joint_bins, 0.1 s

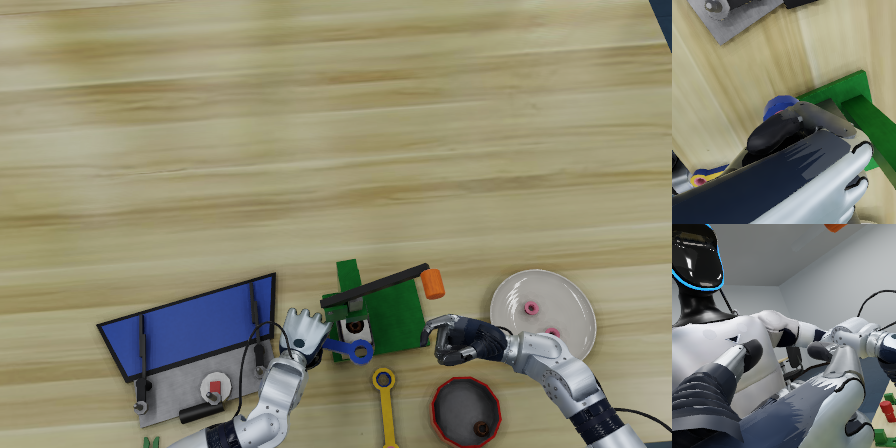R joints -23 -70 28 -8 84 16 47, 233 -85 260, -46 77 44, 69 62 -36, 31, tips 13 72 136, 14 116 135, -1 78 86, -15 79 84, -29 84 78. L joints -32 53 -52 -37 44 46 -38, 289 80 118, 2 -15 -99, 96 -28 7, 15, tips -4 85 130, -7 113 131, 4 82 83, 18 84 81, 32 88 73. Camera 71 45 1030, 43 0 -90, -5 -100 -2

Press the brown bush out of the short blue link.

118 139 138 138 126 139 129 90 128 128 128 128 128 128 128 128 128 128 128 128 128 128 128 133 133 132 129 121 116 137 0 128 128 128 128 128 128 128 128 128 128 128 128 128 128 128
